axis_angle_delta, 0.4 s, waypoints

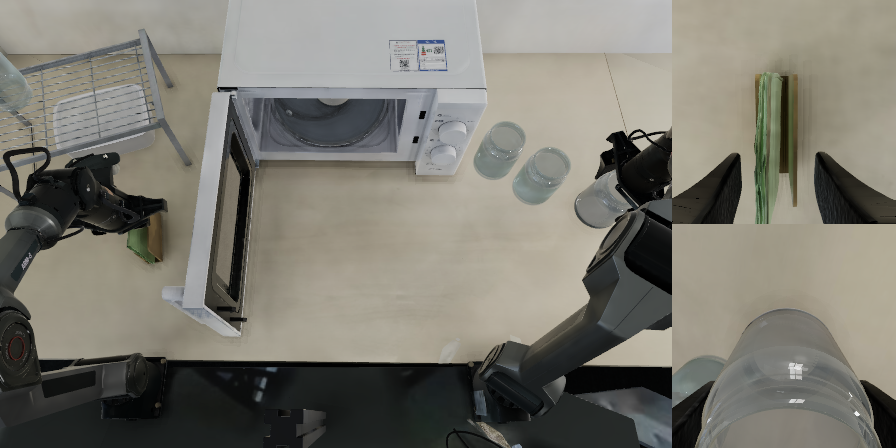R 306 -514 129, 6 -1 -100, -97 -24 -5, 75. L 268 328 108, 20 4 -98, 17 -98 0, 40. Camera -47 -48 866, 38 2 -93, 1 -100 -2

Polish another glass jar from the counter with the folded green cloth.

right position: -2.0 2.4 5.2; rotation: -0.02 -0.97 -0.25 8.2; gripper: 3.4
left position: 0.4 0.1 -1.8; rotation: 0.30 -0.70 0.65 0.8; gripper: 4.0
